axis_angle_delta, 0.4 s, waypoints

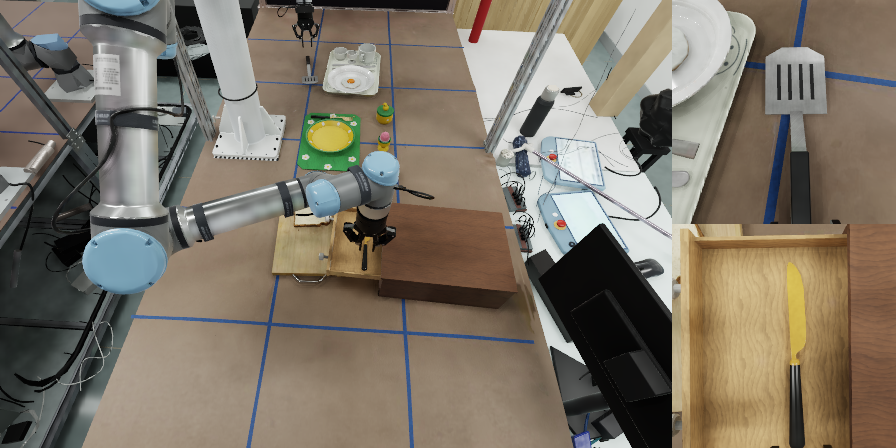R 466 -629 185, -1 0 -100, 100 -7 -1, 33. L 177 598 90, 6 -41 -91, -99 -15 0, 40. Camera 400 -1124 1003, -2 57 -82, 100 5 0

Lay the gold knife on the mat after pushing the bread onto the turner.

right position: 0.0 -0.4 -0.2; rotation: -0.26 0.39 0.88 0.5; gripper: 3.4
left position: 0.0 0.0 0.0; rotation: -0.52 -0.08 -0.85 0.4; gripper: 4.0
